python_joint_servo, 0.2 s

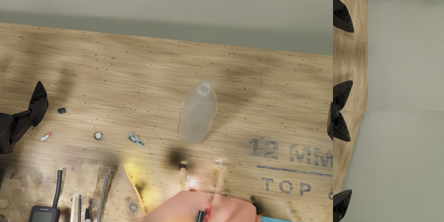R joints -4 -8 -30 -146 10 69 56, 485 -346 239, 93 24 -27, 26 -97 2, 92. L joints -2 9 3 -119 10 42 -6, 594 237 95, 95 -14 -28, -14 -99 0, 92. Camera 157 1 866, 43 -6 -90, -2 -100 6
right.servo_j([-0.072, -0.134, -0.527, -2.556, 0.181, 1.204, 0.981])
right.gripper.move(0.092)
left.servo_j([-0.036, 0.164, 0.052, -2.073, 0.171, 0.741, -0.100])
left.gripper.move(0.092)

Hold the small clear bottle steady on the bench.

right.servo_j([-0.051, -0.103, -0.515, -2.576, 0.183, 1.186, 0.965])
